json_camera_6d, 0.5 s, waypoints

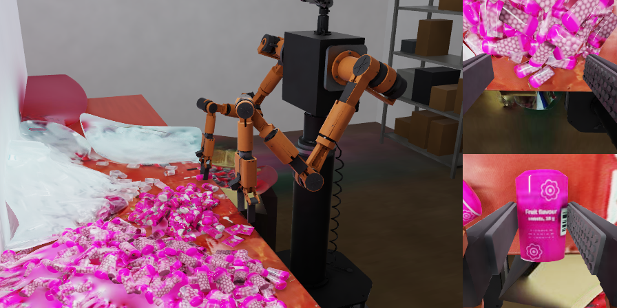R -127 101 2284, -13 94 30, -33 -33 88, 40. L 44 185 1461, 2 95 32, -33 -29 90, 73. Camera 910, 0 -94 -34
{"right": {"position": [-0.127, 0.101, 2.284], "rotation": [-0.934, -0.013, -0.358, -0.334, -0.328, 0.884], "gripper": 0.040}, "left": {"position": [0.044, 0.185, 1.461], "rotation": [-0.943, 0.122, -0.311, -0.334, -0.295, 0.895], "gripper": 0.073}}

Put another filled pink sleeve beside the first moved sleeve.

{"right": {"position": [-0.128, 0.113, 2.287], "rotation": [-0.934, -0.014, -0.358, -0.334, -0.328, 0.884], "gripper": 0.053}, "left": {"position": [0.044, 0.186, 1.463], "rotation": [-0.943, 0.122, -0.310, -0.333, -0.297, 0.895], "gripper": 0.073}}
